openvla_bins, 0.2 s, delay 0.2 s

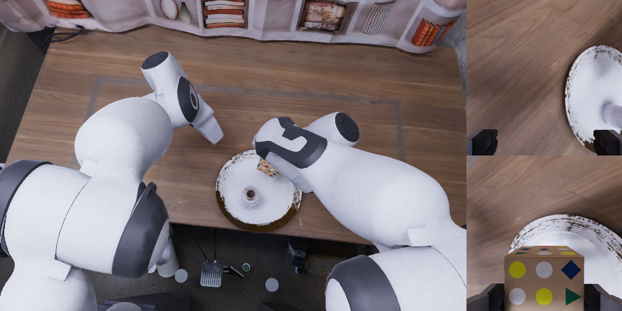R 119 17 941, -41 27 87, 84 48 24, 56. L -85 -68 986, 32 52 79, 63 50 -59, 78. Camera 1020, 0 -35 -94

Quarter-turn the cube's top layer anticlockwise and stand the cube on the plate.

123 135 136 122 153 137 157 126 127 130 126 128 129 255
